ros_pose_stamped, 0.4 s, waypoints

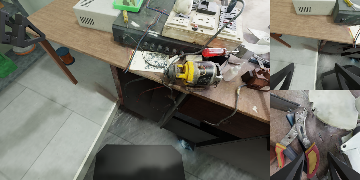R 564 -563 39, 28 9 -96, 58 -81 10, 44. L 511 320 201, 64 -20 -74, -30 -95 0, 79. Base. Camera 217 26 410, 49 1 -87, 1 -100 0
right_pose: {position: {x: 0.5643, y: -0.5628, z: 0.0394}, orientation: {x: 0.939, y: 0.312, z: 0.147, w: 0.003}}
right_gripper: {position: 0.0444}
left_pose: {position: {x: 0.5114, y: 0.3201, z: 0.2014}, orientation: {x: 0.922, y: -0.141, z: 0.357, w: 0.056}}
left_gripper: {position: 0.0793}
base: {forward: 0.0000, left: 0.0000, turn_left: 0.000}

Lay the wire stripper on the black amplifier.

right_pose: {position: {x: 0.5598, y: -0.5645, z: 0.0335}, orientation: {x: 0.940, y: 0.310, z: 0.141, w: 0.002}}
right_gripper: {position: 0.0455}
left_pose: {position: {x: 0.5114, y: 0.3199, z: 0.2014}, orientation: {x: 0.922, y: -0.141, z: 0.357, w: 0.056}}
left_gripper: {position: 0.0796}
